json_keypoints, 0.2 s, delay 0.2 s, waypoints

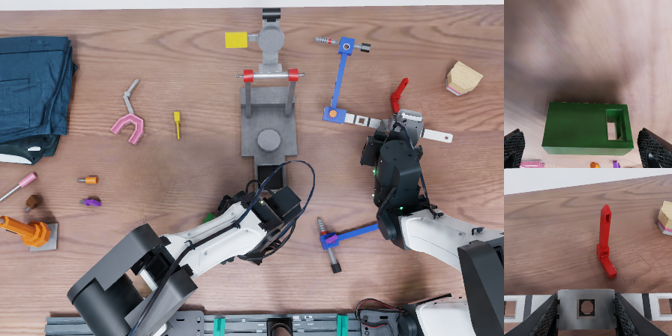R 385 -229 106, 91 -22 -36, -24 -97 0, 34. L 198 133 31, 25 43 -87, -88 46 -2, 73. Camera 22 55 891, 33 0 -94, -1 -100 0
{"right": {"points": [275.9, -202.1, 149.6, 390.9, -202.4, 106.0, 378.2, -254.7, 106.2]}, "left": {"points": [168.2, 81.7, 135.5, 157.3, 154.7, 30.2, 239.2, 111.7, 32.5]}}

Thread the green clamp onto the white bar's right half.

{"right": {"points": [276.0, -201.5, 149.6, 387.0, -218.7, 106.0, 382.2, -238.1, 106.1]}, "left": {"points": [167.2, 91.5, 122.1, 154.0, 167.6, 18.9, 236.4, 122.8, 18.0]}}
